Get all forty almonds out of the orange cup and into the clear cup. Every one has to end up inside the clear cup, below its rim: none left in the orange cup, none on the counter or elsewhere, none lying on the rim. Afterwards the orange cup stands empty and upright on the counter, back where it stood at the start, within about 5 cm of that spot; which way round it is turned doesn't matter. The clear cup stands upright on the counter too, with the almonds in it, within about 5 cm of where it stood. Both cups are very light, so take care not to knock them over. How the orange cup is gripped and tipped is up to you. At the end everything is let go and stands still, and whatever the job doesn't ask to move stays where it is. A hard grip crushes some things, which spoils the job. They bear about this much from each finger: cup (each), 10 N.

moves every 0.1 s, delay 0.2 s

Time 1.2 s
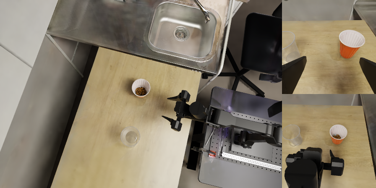C576 R529748298418550527532501595086

R485529521503503508500
R489529520503503507500
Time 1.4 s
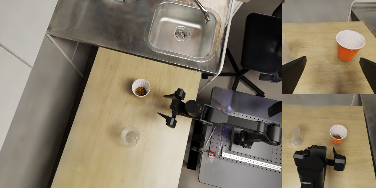C576 R525754302416546529534502594086

R492527519502502507500
R495525517502502506500
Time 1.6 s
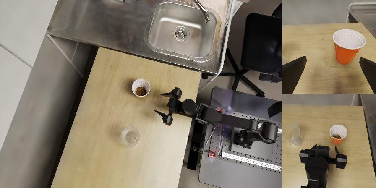C576 R522761306415541532536502593086

R498523515503503506500
R501522513503503506500
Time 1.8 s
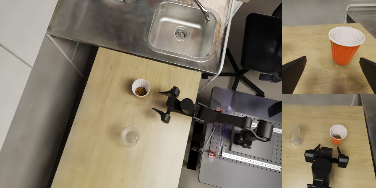C576 R521766310413537534537502593086

R502518511502502505500
R503516510502502504500
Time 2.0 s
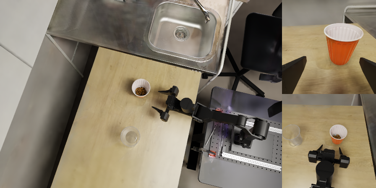C576 R521771312413533536539502592086

R503513509502502504500
R503510506502501503500
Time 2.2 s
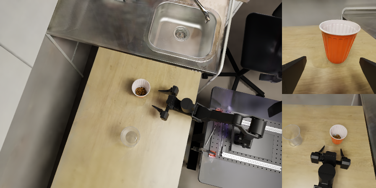C576 R521775314412530538540502591086

R503507505501501502500
R502504502
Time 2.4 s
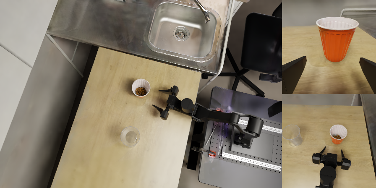C576 R522778316412527539541502591086

hold
hold
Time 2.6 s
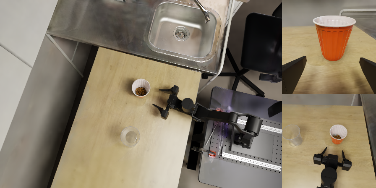C576 R523779317412526540542502591086

hold
hold
